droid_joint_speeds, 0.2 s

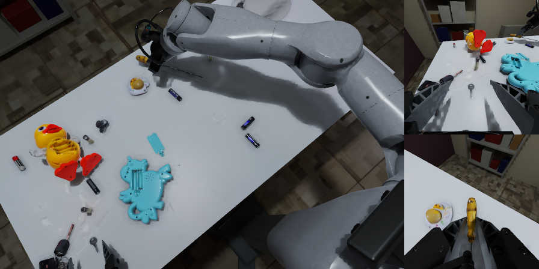R joints -5 -75 -6 -45 91 46 1, 674 -34 38, 49 29 -82, 51 -86 0, 18. L joints -22 46 34 -120 -55 21 -25, 330 420 54, 83 -19 -52, -23 -97 0, 81. Camera 211 157 747, 23 -20 -95, -66 -75 0

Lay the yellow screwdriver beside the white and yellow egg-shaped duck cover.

[0.00, 0.00, 0.00, 0.01, 0.00, 0.00, 0.00, 0.95, 0.00, 0.00, 0.00, 0.00, 0.00, 0.00, 0.00, 0.00]
